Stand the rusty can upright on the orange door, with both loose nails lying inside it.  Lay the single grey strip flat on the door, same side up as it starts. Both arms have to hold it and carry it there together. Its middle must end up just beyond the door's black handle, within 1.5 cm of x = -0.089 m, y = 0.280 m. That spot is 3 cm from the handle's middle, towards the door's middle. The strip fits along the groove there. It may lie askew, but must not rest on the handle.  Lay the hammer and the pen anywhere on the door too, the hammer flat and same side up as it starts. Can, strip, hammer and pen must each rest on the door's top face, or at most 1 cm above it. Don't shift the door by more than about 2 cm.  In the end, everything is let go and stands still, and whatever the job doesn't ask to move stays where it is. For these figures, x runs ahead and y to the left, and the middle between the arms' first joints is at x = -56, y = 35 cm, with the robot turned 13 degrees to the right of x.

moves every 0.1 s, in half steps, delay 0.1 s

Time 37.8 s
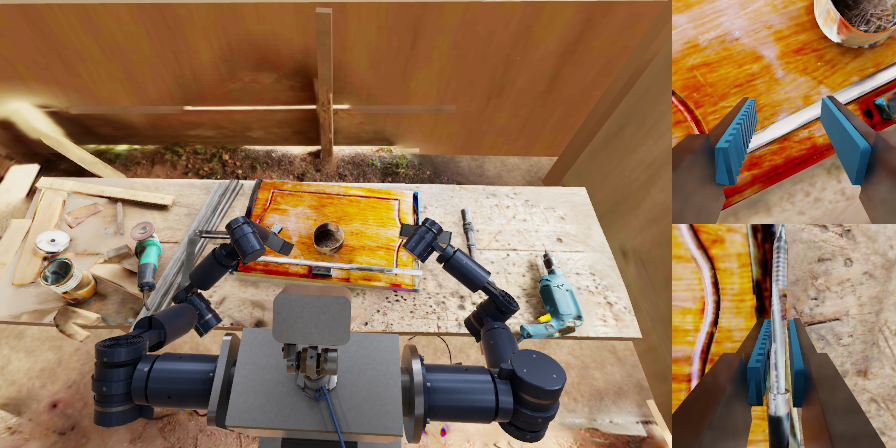C557 R564790420510590541598499479011e602738338 L449774408522591536584501446040e391748348

R377498517500480500490
R375498517500480500490
R375498515500480500490e400482510
R377500515500482500490e394480502
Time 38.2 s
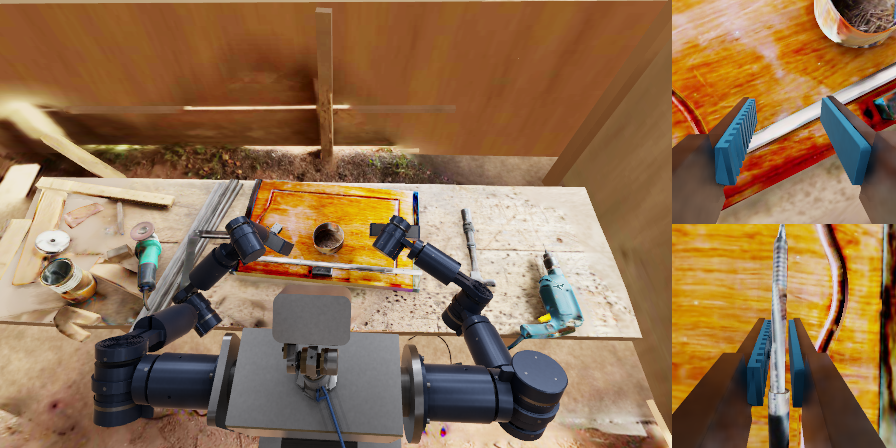C557 R541790423505590542600498492011e586734342 L449774408522591536584501446040e391748348

R378502511500484502490
R406516509500492502490
R432534508
R464534504
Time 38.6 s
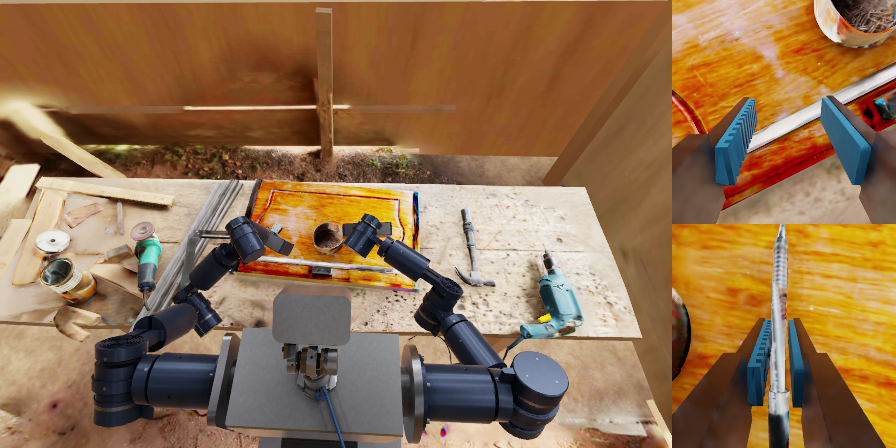C557 R518794427501591542600499501010e566729342 L449774408522591536584501446040e391748348

R490530501
R498516498
hold
hold
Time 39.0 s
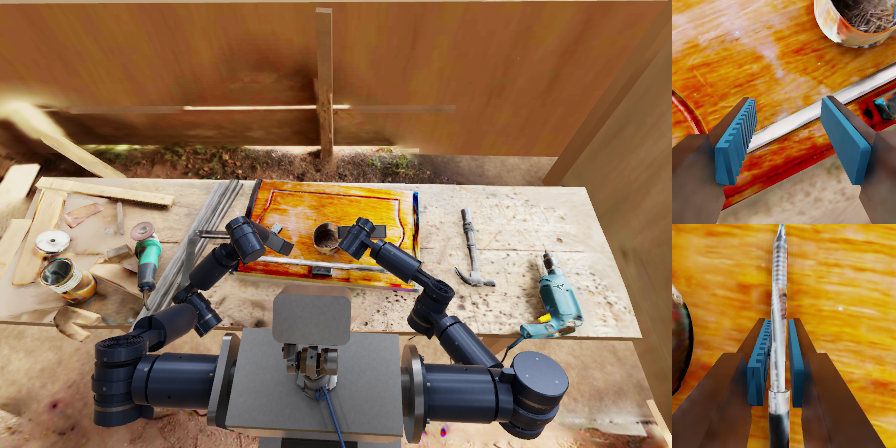C557 R516797427500590543600499501010e562729341 L449774408522591536584501446040e391748348

hold
hold
R500502500500500500540
R500502500500500500540
R500500500500500500529
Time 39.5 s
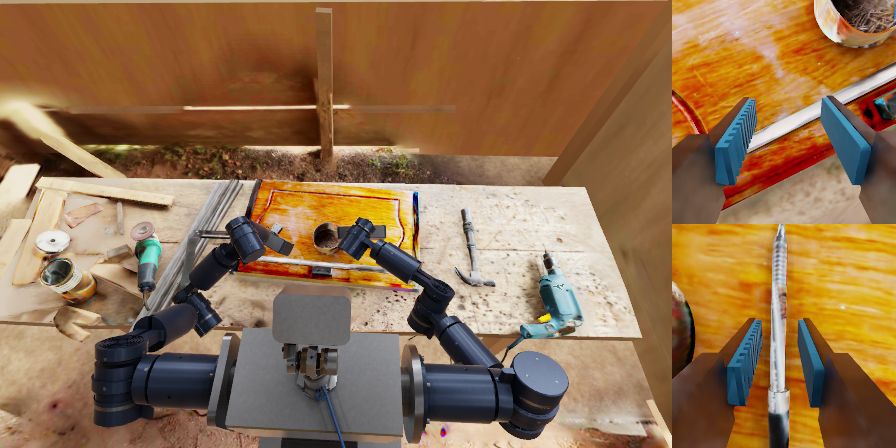C557 R516797427500590543600499501044e562729341 L449774408522591536584501446040e391748348

R500500500500500500507
hold
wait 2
R504474500
R506448500
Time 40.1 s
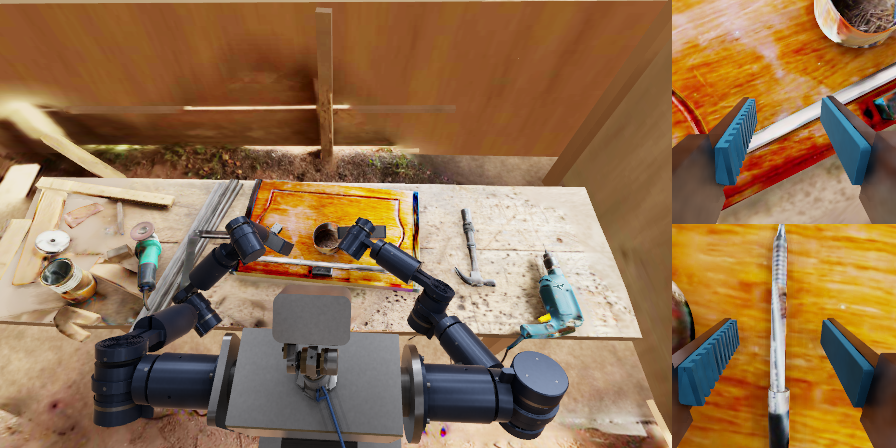C557 R516796426500591542600499502051e565729341 L449774408522591536584501446040e391748348

R544446491
R583454483
R613476479500504498500
R627494477498506498500
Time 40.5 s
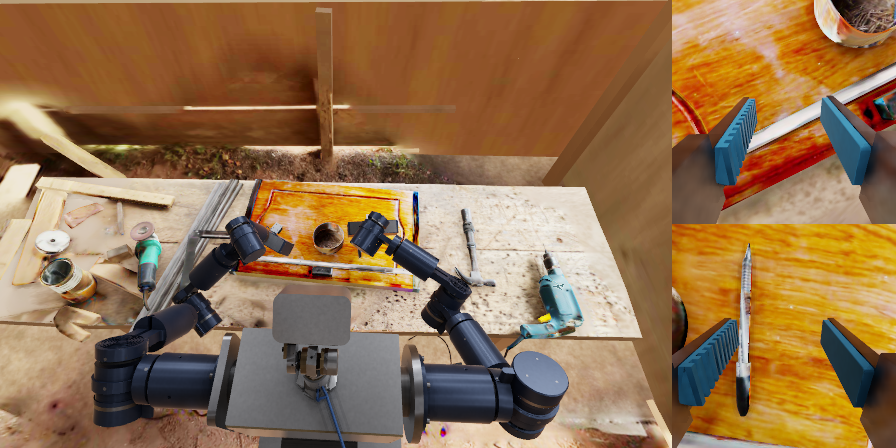C557 R528786424500590543600499502051e576732343 L449774408522591536584501446040e391748348

R629502475496506500500e589550475
R629502473498506500500e584548467
R631504472498508500500
R629504473498506500500
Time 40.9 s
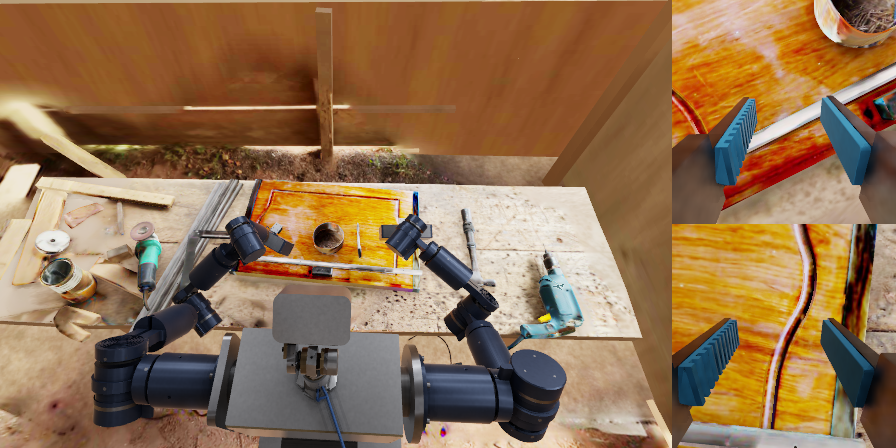C557 R559786418503591541600499497051e598741337 L449774408522591536584501446040e391748348

R629502473498504500500
R629502473498504500500
R627502473498506500500
R627502473498506500500
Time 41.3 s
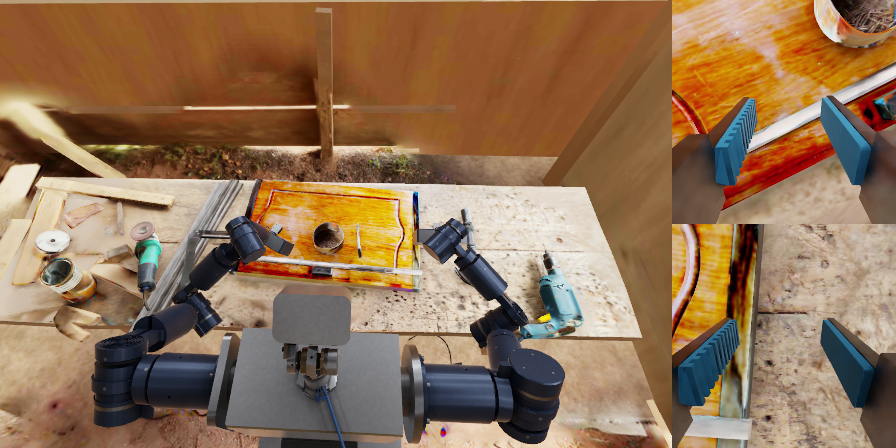C557 R586786412504592540600499493051e617744328 L449774408522591536584501446040e391748348

R627500473498506500500
R631500472496506498500e563498454
R615508475
R599514478
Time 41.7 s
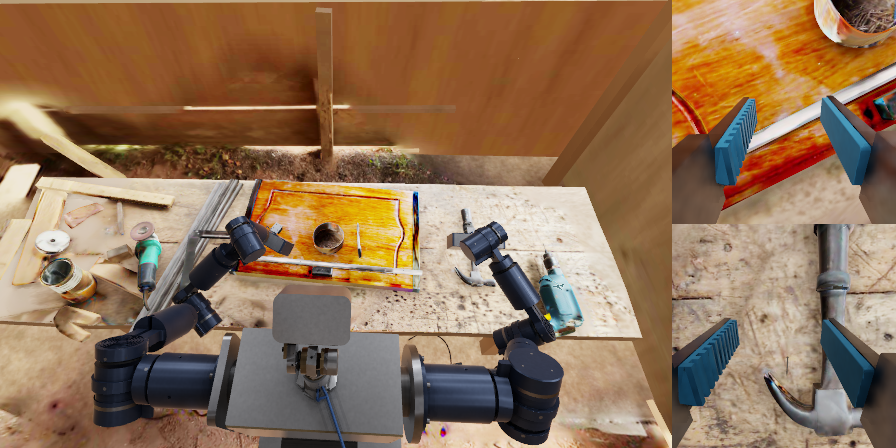C557 R610786407505592538600498491051e629744320 L449774408522591536584501446040e391748348

R565526484
R532538492
R512526497e515496485
R504506498e512492495
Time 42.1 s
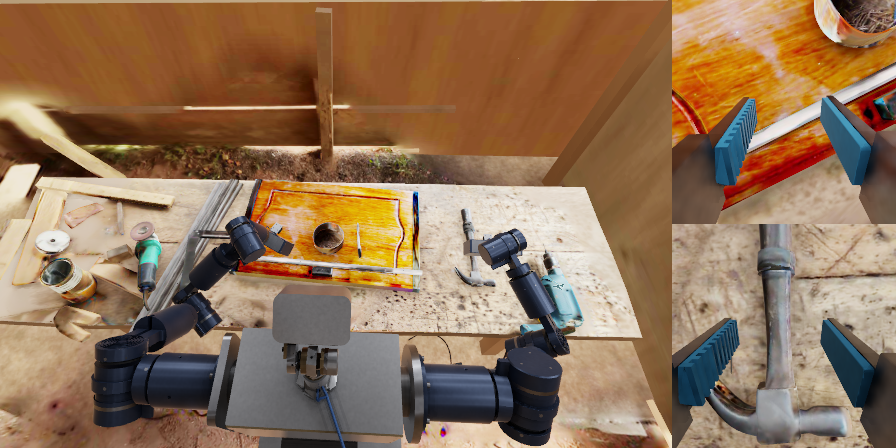C557 R622792404505593538600498491051e635745313 L449774408522591536584501446040e391748348

hold
hold
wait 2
R496518500
R492534498
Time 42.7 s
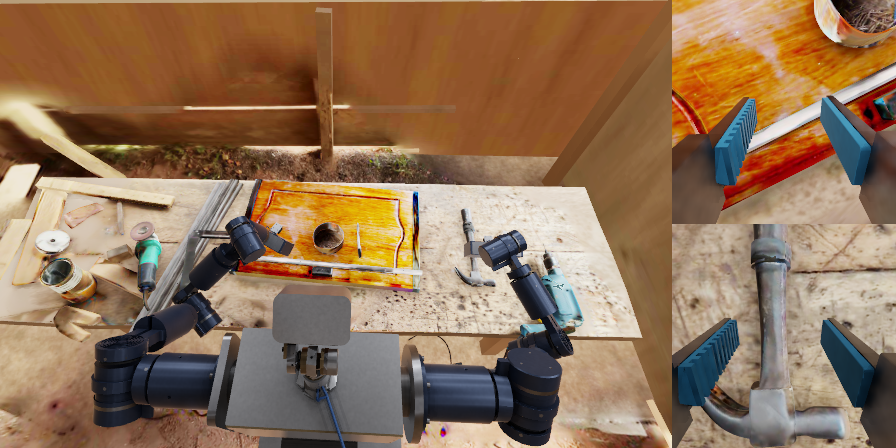C557 R622793404505592538600498491051e636744312 L449774408522591536584501446040e391748348

R494544496500498502500
R496550498e507504484
R498540498e509496489
R500528498
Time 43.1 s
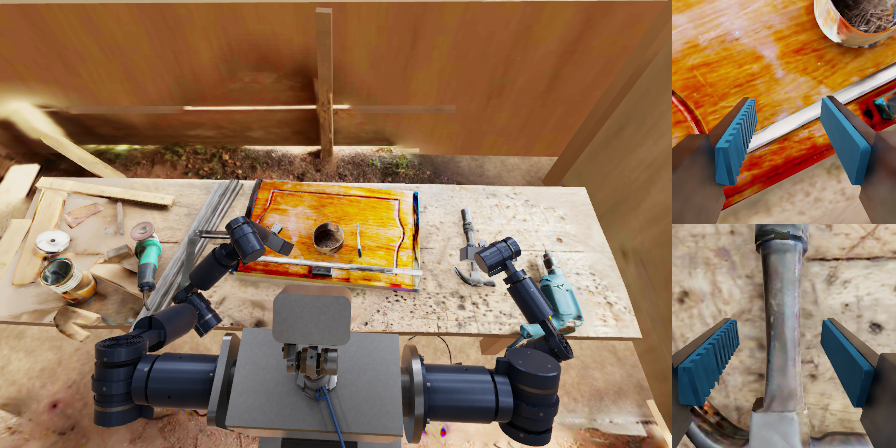C557 R620803404504592538600499492051e636746310 L449774408522591536584501446040e391748348

R500514500
hold
hold
hold
